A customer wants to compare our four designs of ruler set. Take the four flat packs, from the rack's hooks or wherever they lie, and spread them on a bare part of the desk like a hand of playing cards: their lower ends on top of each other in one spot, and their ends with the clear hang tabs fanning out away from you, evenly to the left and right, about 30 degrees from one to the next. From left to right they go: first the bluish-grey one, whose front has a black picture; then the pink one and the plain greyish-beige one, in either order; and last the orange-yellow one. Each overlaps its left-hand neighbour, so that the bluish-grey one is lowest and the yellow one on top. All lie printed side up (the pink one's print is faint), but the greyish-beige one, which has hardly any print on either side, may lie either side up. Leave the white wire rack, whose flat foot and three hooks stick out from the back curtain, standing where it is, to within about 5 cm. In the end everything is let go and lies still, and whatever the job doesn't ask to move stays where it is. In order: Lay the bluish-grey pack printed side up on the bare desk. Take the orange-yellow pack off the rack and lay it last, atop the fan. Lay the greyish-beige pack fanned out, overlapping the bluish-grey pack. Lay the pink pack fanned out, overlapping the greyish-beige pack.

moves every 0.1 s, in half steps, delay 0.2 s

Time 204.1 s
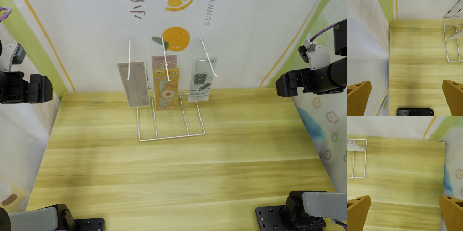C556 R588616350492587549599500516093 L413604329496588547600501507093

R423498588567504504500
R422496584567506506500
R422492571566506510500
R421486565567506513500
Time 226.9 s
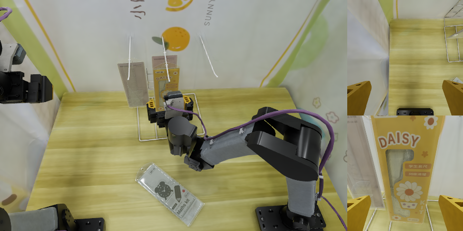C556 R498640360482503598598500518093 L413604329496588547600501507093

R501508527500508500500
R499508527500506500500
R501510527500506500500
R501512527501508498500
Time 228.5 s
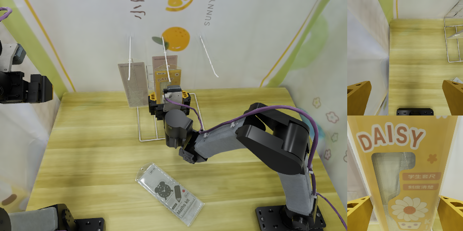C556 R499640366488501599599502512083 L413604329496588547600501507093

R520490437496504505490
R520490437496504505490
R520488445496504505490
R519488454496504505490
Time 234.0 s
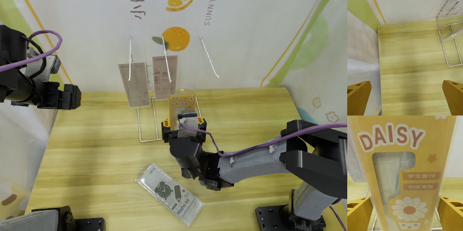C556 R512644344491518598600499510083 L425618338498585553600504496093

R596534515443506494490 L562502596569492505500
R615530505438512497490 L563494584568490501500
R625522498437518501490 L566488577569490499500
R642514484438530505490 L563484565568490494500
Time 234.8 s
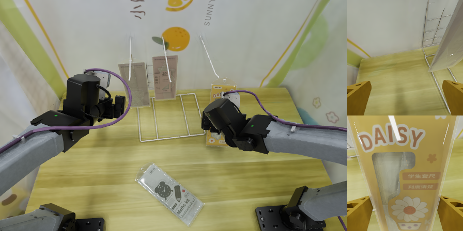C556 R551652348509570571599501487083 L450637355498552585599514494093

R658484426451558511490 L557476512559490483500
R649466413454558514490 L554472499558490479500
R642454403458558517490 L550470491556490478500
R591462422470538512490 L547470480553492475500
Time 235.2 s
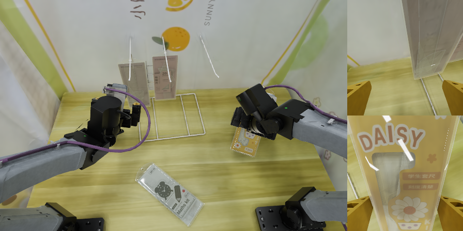C556 R574651342521584549592500460083 L460642355500537593599514495093

R545478444479518507490 L545466473551492475500
R510494465487504503490 L533462486546492476500
R504494480494502500490 L522460502539492478500
R503490488 L501456532530490481500
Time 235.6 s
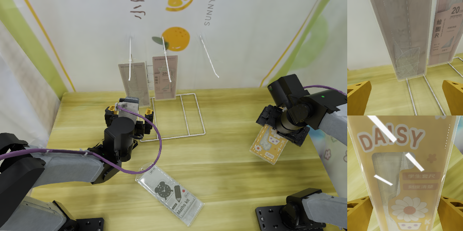C556 R588647333524591533581499442083 L470646352503520598599509495093

R504490493 L494458550523492486500
R505488495 L493460562520490489500
R505488497 L496464567517490490500
R505488497 L503474542512496493500
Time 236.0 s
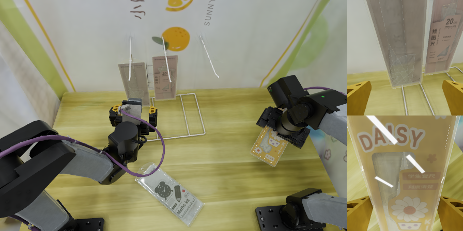C556 R588647332524592531581499441083 L471644357499509600600504500093

R505488497 L506476523510500494500
R505488497 L506478510509502496500
R505488497 L506478510509502496500
R503488497 L506478510509502496500
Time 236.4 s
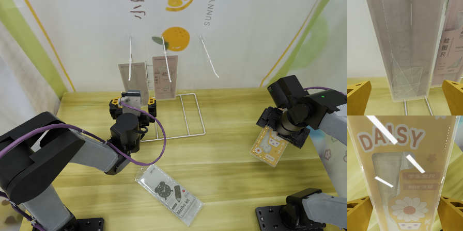C556 R588647332524592531581499441083 L470643361497507600600503503093

R502490499 L506480510507502496500
R502492499 L506480510507502496500
R502494499 L506482510507502496500
R502494501 L504482507507502496500
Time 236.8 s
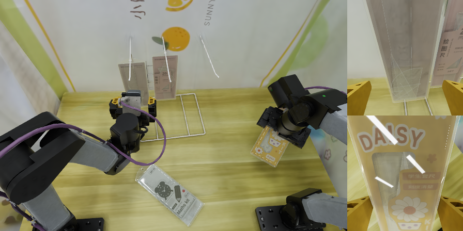C556 R588647332524592530581498441083 L471643361497507600600503503093

R502494501 L504482507507502496500
R502494501 L504482509507502496500
R502494501 L504482509507502496500
R502494501 L504480507507502496500
R502494501 L506482508507502496500
R502496501 L506482508507502496500
R502498501 L506482508507502496500
R502498501 L504482507507502496500
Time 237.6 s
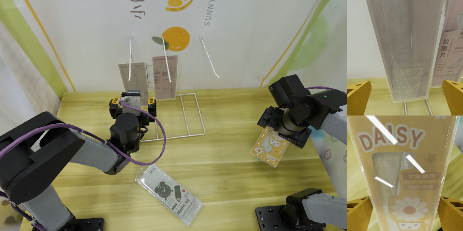C556 R588646331524592531581499441083 L470643361497507600600503503093

L506480508507502496500
L504482507507500496500
L504484507507500498500
L502486507505500497500
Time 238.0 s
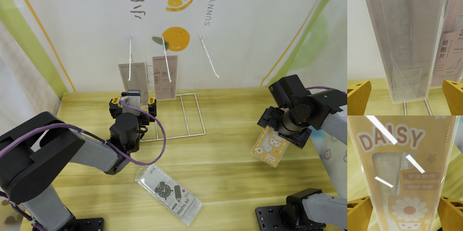C556 R588646331524592531580499441083 L471642361497506600600502502093

L503488505
L503488505
L503488505
L503488505
L503488505
L503488505
L503490505
L501492504
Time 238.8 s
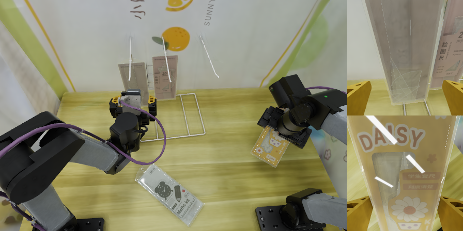C556 R588646331524592531580499441083 L471642362498506600600502502093

L501496502
hold
hold
hold
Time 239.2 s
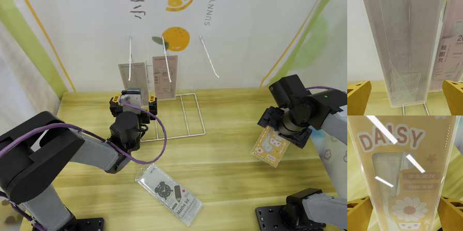C556 R589646331525592531580499441083 L471641362498505600600501502093

L504502509501500496500
L508506517500500494500
L506508523500498494500
L501506525500496494500
L497506524
L495504526500496500500
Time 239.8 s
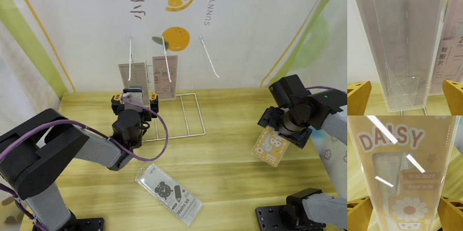C556 R589646331525592531580498441083 L472641365497504600600500503093

L495506526500496500500
L497508526
L500508516
L502506507
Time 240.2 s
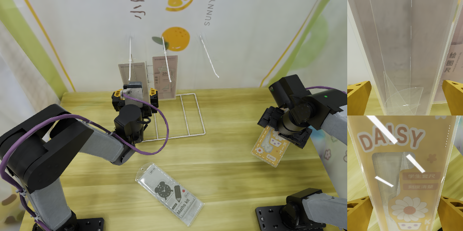C556 R589646331525592531580498441083 L471641369494503600600499506093

L501500496498500499472
L498498491501498498472
L496494486501498496483
L493490481502496494483
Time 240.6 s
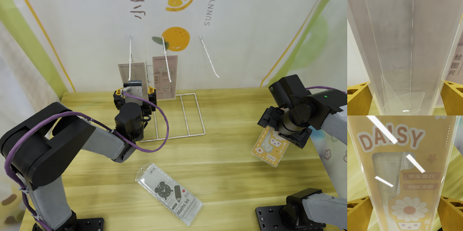C556 R589646331525592531580498441083 L471641371493503600600499507083

L492490475501496496483
L495488467
L495488453
L497490443499498496490
L495488438499496496490
L492490440500496494490
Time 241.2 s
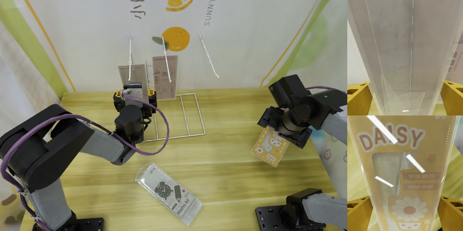C556 R589646331525592531580498441083 L471641367494503600600500506083

L492492442500494494490
L490494441499494496490
L490494441499494496490
L490492441499494496490
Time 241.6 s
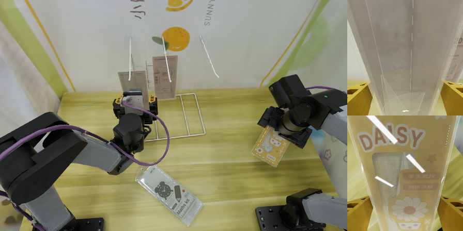C556 R589646331525592531580498441083 L473640360495504600600499505083

L487492449501492498490
L485496456499492502490
L484492460501492502490
L484482462502494501490
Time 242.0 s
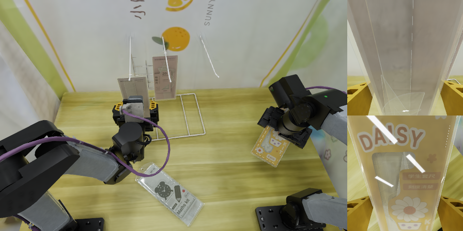C556 R589646331525592531580498441083 L474639352495503600600499505083

L487476459504494499490
L488474455504494499490
L487484457501494502490
L486486461501494502490
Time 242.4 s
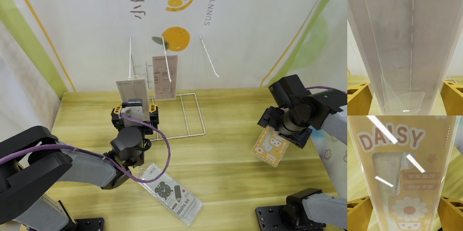C556 R589646331525592531580498441083 L474637348494502600600498506083

L484498460500494500490
L485512456496494499490
L486520454496494499490
L484518454497494497490
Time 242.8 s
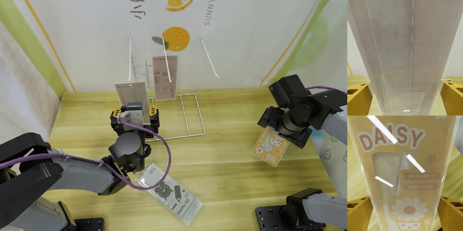C556 R589646331525592531580498441083 L475635344494500600600498506083

L484518454497494497490
L483514456497494495490
L491506473499496496490
L498502491499496498490
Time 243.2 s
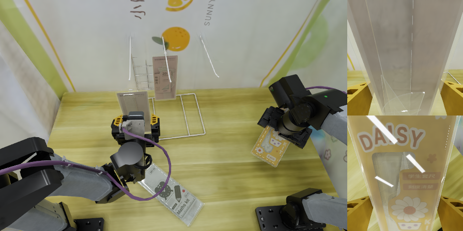C556 R589646331525592531580498441083 L475638339495502600600500505083

L497502497
L497502497
L495504496
L495504496
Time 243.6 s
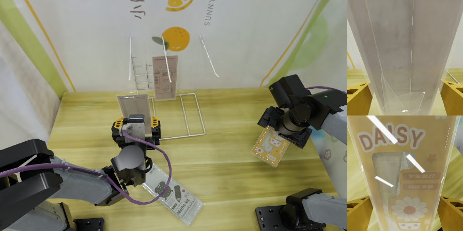C556 R589646331525592531580498441083 L476638337495502600600499505084

L495504496
L495504496
L495504496
L495504496
L495504496
L497504497
L499504498
L501504496
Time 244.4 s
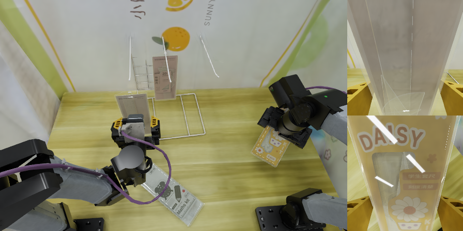C556 R589646331525592531580499441083 L475638337494502600600498506084

L501504496
L501504496
L501504498
L501504498
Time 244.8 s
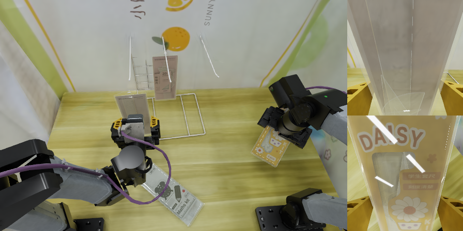C556 R589646331525592531580499441083 L475638337493502600600498507084

L501504498
L501504498
L501504498
L501502498
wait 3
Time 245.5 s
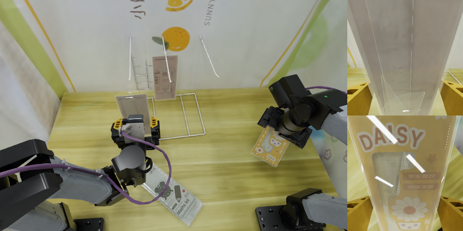C556 R589646331525592531580499441083 L475639337493503600600499507084

hold
hold
L518510503492506498490
L535524508483510495490
L552532508473516492490
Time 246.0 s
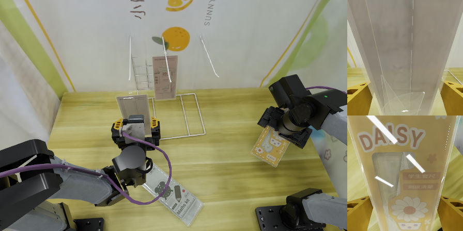C556 R589646331525592531580499441083 L475639337493504600600500507084

L560540509467520491490
L560544500461520491490
L559548496456520494490
L555548489452518493490
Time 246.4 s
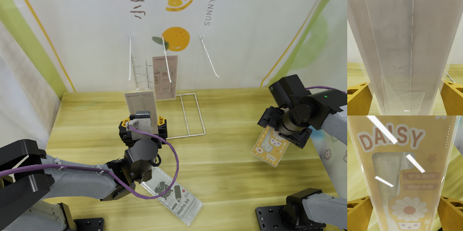C556 R589646331525592531580499441083 L482641339498514599600495503084

L550548483448518494490
L546550471444516493490
L544552462440512493490
L539554449433508494490
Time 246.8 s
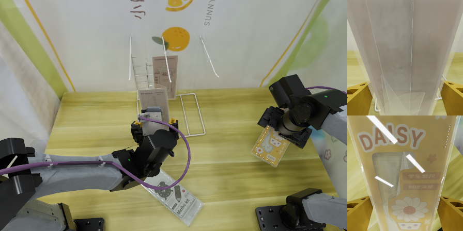C556 R589646331525592531580499441083 L492644339507533594599489496084

L535558441429506494490
L529574427421500499490
L524592415413498505490
L520602400408492509490
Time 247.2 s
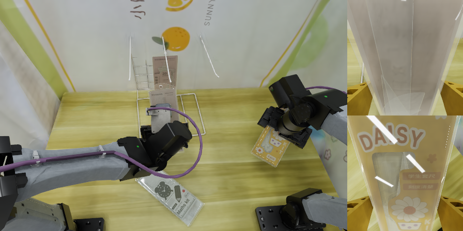C556 R589646331525592531580499441083 L501646333516559579597478497084

L514600390406486511490
L510590382405480513490
L506582377406476515490
L505570373407474520490
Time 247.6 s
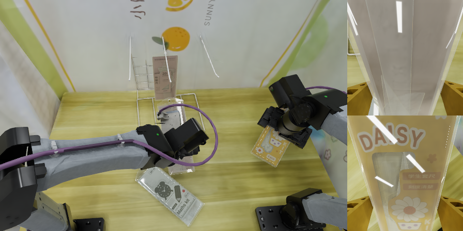C556 R589646331525592531580499441083 L508654323515582555597478507084

L504560368409470522490
L497562387423474522490
L485568404436478521490
L473578432455486520490
